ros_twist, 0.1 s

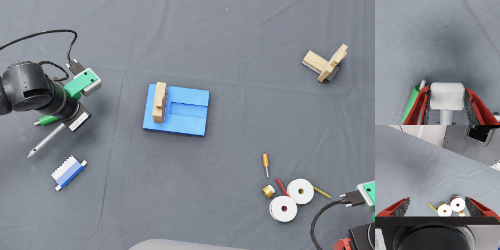R 194 -266 194, -11 1 -99, -32 95 4, 98. L 410 300 61, 10 -8 -99, -66 -75 -1, 32. Camera 206 41 921, 22 2 -97, 9 -100 0

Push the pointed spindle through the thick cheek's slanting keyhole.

right_twist: {linear: {x: 0.000, y: 0.000, z: 0.000}, angular: {x: 0.00, y: 0.00, z: 0.00}}
right_gripper: {position: 0.098}
left_twist: {linear: {x: 0.017, y: 0.024, z: 0.006}, angular: {x: 0.00, y: -0.02, z: 0.10}}
left_gripper: {position: 0.000}
